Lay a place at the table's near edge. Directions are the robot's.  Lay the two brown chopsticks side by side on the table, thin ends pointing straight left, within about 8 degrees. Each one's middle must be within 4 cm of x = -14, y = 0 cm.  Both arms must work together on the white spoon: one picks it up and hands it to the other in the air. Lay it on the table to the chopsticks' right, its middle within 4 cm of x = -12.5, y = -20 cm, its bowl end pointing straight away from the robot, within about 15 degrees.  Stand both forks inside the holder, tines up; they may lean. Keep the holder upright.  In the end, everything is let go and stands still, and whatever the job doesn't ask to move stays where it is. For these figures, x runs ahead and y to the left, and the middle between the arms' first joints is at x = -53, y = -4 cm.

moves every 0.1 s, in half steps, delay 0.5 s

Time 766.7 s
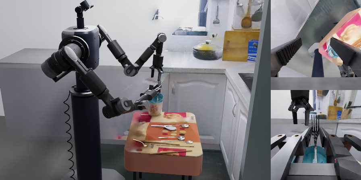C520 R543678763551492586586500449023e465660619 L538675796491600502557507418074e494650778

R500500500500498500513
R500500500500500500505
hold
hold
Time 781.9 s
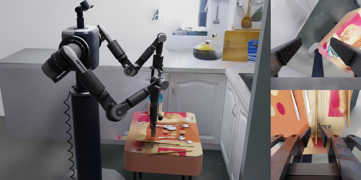C520 R526714650500600500482500402028e471655597 L538675796491600502557507418074e494650778

R496522499
R496510499
R498504500500500500472
R500502500500500500472
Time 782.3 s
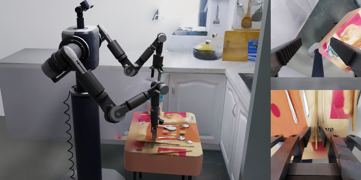C520 R527723649500600500481500402028e469657597 L538675796491600502557507418074e494650778

R500500500500500500485
R500500500500500500495
R500500500500500500495
R500500500500500500495
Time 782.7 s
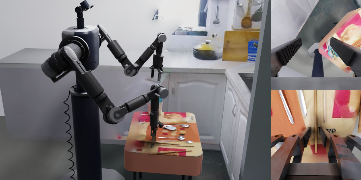C520 R527726649500600500481500402022e467658597 L538675796491600502557507418074e494650778

R500490500
R500478500
R502456500
R502440500
R504450501
R506466501
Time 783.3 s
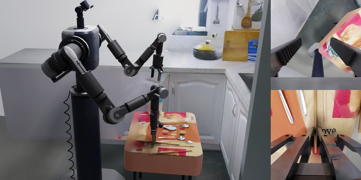C520 R527726649500600500481500402006e468657597 L538675796491600502557507418074e494650778

R504484501
R502496500
hold
hold
